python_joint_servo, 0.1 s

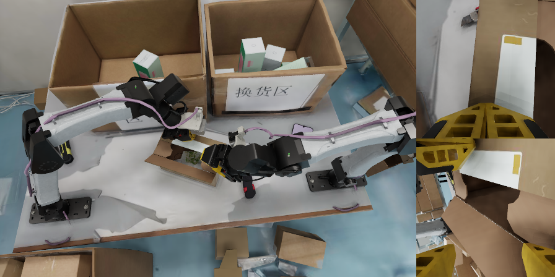R joints 92 88 65 -16 22 107, 45 -41 189, 34 73 -59, -25 -54 -81, 55. L joints -64 119 110 -56 22 40, 155 7 154, -18 -51 -84, -94 33 0, 0. Camera -205 -24 865, 44 -3 -90, -11 -99 -2
right.servo_j([1.610, 1.542, 1.127, -0.272, 0.377, 1.861])
right.gripper.move(0.055)
left.servo_j([-1.125, 2.080, 1.912, -0.977, 0.393, 0.694])
left.gripper.move(0.000)

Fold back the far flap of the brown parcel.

right.servo_j([1.585, 1.534, 1.091, -0.322, 0.326, 1.871])
right.gripper.move(0.048)
left.servo_j([-1.123, 2.071, 2.008, -1.108, 0.380, 0.692])
